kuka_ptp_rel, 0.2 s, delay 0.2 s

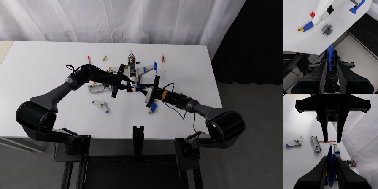R joints 20 79 -26 -50 -45 -4, 251 -33 218, 48 85 -23, 76 -27 59, 18. L joints -26 81 -54 -66 52 -40, 249 17 245, 14 -82 -55, 74 -29 61, 20. Camera -191 -29 918, 49 -1 -87, 2 -100 2

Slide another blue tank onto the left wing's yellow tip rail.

R: GRIP(0.0)
L: PTP_REL {A1 0.08, A2 -0.06, A3 -0.03, A4 0.04, A5 0.10, A6 0.02}
L: GRIP(21.1)
